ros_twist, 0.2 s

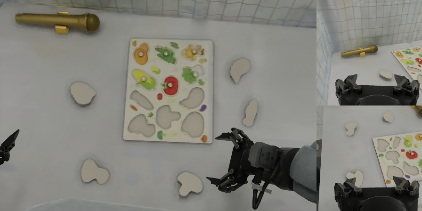R 295 -139 151, 16 49 -86, 98 -13 11, 89. L 299 324 231, 80 -23 -56, -26 -96 3, 89. Camera 105 -37 1086, 31 4 -95, 12 -99 0

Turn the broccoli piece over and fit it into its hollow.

right_twist: {linear: {x: -0.048, y: 0.068, z: -0.064}, angular: {x: -0.46, y: 0.01, z: 0.85}}
right_gripper: {position: 0.089}
left_twist: {linear: {x: 0.000, y: 0.000, z: 0.000}, angular: {x: 0.00, y: 0.00, z: 0.00}}
left_gripper: {position: 0.089}
